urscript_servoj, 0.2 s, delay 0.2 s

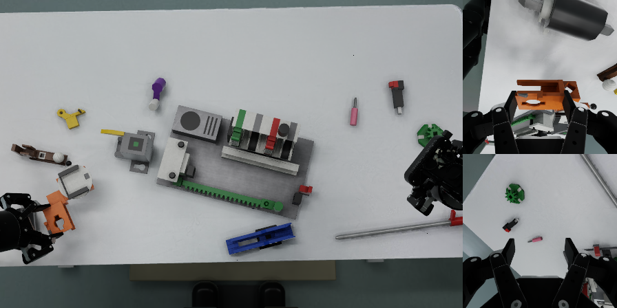R joints 132 -47 -75 104 -89 21 9, 371 -343 203, 36 -1 -93, -75 60 -29, 72. L joints -83 65 54 -75 -70 -19 38, 293 393 88, 22 -45 -87, 90 44 0, 62. Camera 186 27 1243, 21 0 -98, -1 -100 0
servoj([2.3103, -0.8208, -1.3026, 1.8208, -1.5478, 0.3606, 0.1611]) # right
rq_move(47) # right
servoj([-1.4497, 1.1265, 0.9442, -1.3129, -1.2253, -0.3313, 0.6662]) # left
rq_move(76) # left

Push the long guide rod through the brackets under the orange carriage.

rq_move(46) # right
servoj([-1.7469, 1.1860, 0.9338, -1.5877, -1.1104, -0.0974, 0.6867]) # left
rq_move(193) # left
